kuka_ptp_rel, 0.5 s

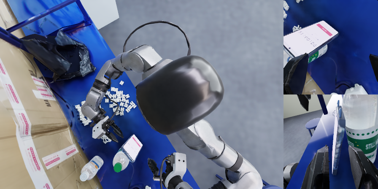R joints -41 -28 31 10 37 20 68, 235 40 135, -21 96 -17, 95 16 -28, 25. L joints 48 78 56 -26 -12 -47 -70, 140 197 169, 15 -48 -87, -59 66 -47, 80. Camera 101 8 732, -8 -13 -99, -85 53 0

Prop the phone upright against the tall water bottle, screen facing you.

R: PTP_REL {A1 0.24, A2 -1.38, A3 -0.74, A4 0.23, A5 0.45, A6 -0.35, A7 1.48}
R: GRIP(25.0)
